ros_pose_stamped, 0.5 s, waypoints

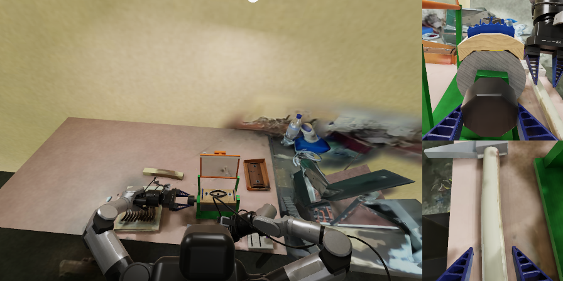R 268 -97 50, 6 64 -77, 100 -8 1, 43. L 405 73 106, 0 -100 0, -100 0 10, 54. Camera -91 -22 1077, 70 -1 -71, 2 -100 3
right_pose: {position: {x: 0.2676, y: -0.0972, z: 0.0500}, orientation: {x: -0.689, y: -0.640, z: -0.254, w: 0.226}}
right_gripper: {position: 0.0434}
left_pose: {position: {x: 0.4054, y: 0.0729, z: 0.1062}, orientation: {x: 0.523, y: -0.476, z: 0.474, w: 0.524}}
left_gripper: {position: 0.0543}

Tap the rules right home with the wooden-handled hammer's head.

right_pose: {position: {x: 0.2698, y: -0.0636, z: 0.0531}, orientation: {x: -0.687, y: -0.640, z: -0.255, w: 0.230}}
right_gripper: {position: 0.0499}
left_pose: {position: {x: 0.4056, y: 0.0730, z: 0.1062}, orientation: {x: 0.523, y: -0.476, z: 0.474, w: 0.524}}
left_gripper: {position: 0.0296}
